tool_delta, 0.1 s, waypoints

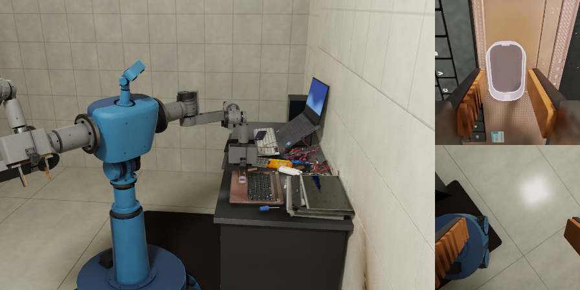R -569 513 1095, 28 93 -25, -67 0 -74, 68. L 122 775 1706, 0 100 0, -100 0 7, 29. Base. Head 36 52. Camera 834, 0 34 94, 100 0 0

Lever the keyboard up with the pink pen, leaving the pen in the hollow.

R500500500500500500500 L490496500499500485499 B500500500 E499500
